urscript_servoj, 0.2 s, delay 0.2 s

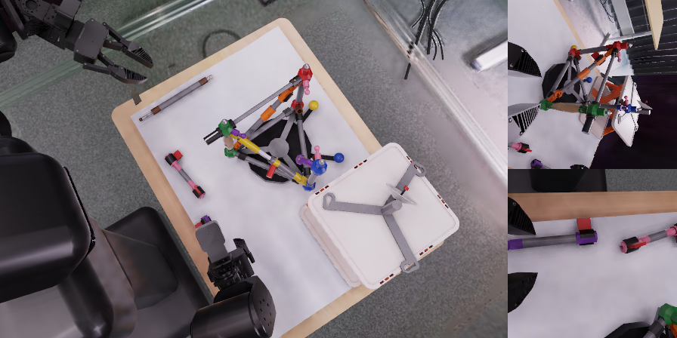R joints -38 -62 66 -148 -34 71 19, 250 -106 80, 9 40 -91, 99 -11 6, 41. L joints -122 141 -122 -142 44 26 -52, 296 301 270, 57 -69 -45, -77 -64 0, 30. Camera 270 -193 1102, 13 21 -97, 85 -53 0
servoj([-0.6562, -1.0802, 1.1460, -2.5893, -0.5897, 1.2310, 0.3296]) # right
rq_move(144) # right
servoj([-2.1254, 2.4624, -2.1324, -2.4793, 0.7684, 0.4522, -0.8994]) # left
rq_move(174) # left

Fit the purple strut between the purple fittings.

servoj([-0.7293, -1.0655, 1.2522, -2.5709, -0.5126, 1.2277, 0.4226]) # right
rq_move(141) # right
